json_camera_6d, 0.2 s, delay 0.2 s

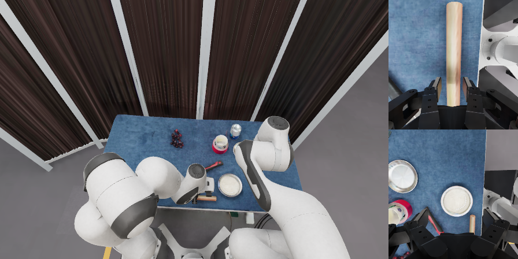R 268 161 945, -3 56 83, -5 83 -56, 85. L 2 352 1102, -3 56 83, -4 83 -56, 34. Camera 1158, 3 -57 -82
{"right": {"position": [0.268, 0.161, 0.945], "rotation": [0.999, 0.052, -0.005, -0.046, 0.825, -0.563], "gripper": 0.085}, "left": {"position": [0.002, 0.352, 1.102], "rotation": [0.999, 0.048, -0.001, -0.040, 0.825, -0.563], "gripper": 0.034}}

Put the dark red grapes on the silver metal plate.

{"right": {"position": [0.190, 0.132, 1.014], "rotation": [0.953, -0.234, 0.194, 0.302, 0.791, -0.531], "gripper": 0.085}, "left": {"position": [-0.055, 0.286, 1.049], "rotation": [0.999, 0.049, 0.001, -0.040, 0.823, -0.566], "gripper": 0.034}}
